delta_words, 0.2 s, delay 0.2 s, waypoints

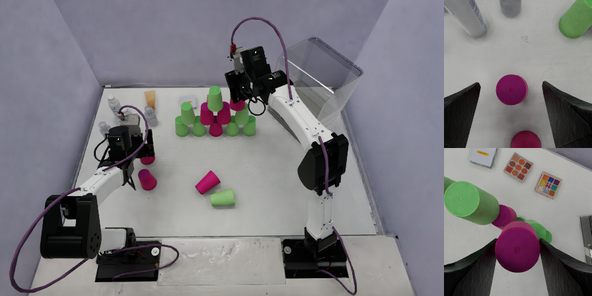R 57 689 653, -35 65 68, 89 0 46, 49. L -303 835 534, 0 50 86, 100 0 0, 78. Camera 946, 0 85 53, 100 0 0

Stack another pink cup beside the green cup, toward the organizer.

R left 6 away 12 tipaway 0 close 42 L down 15 tipaway 0 close 1
